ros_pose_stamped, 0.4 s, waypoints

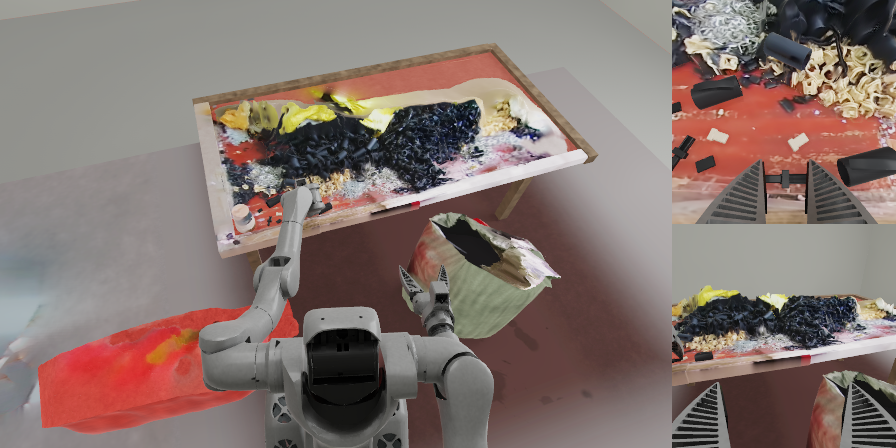R 349 -272 235, 93 -1 -36, -1 -100 0, 119. L 712 106 42, 45 14 -88, 27 -96 -1, 42. Camera -194 24 1320, 55 -3 -83, -4 -100 1
right_pose: {position: {x: 0.3495, y: -0.2725, z: 0.2352}, orientation: {x: 0.823, y: -0.001, z: 0.568, w: 0.003}}
right_gripper: {position: 0.1188}
left_pose: {position: {x: 0.7124, y: 0.1063, z: 0.0419}, orientation: {x: -0.961, y: -0.133, z: -0.241, w: 0.037}}
left_gripper: {position: 0.0423}

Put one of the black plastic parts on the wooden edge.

right_gripper: {position: 0.1185}
left_pose: {position: {x: 0.7118, y: 0.1033, z: 0.0574}, orientation: {x: -0.961, y: -0.133, z: -0.240, w: 0.033}}
left_gripper: {position: 0.0330}
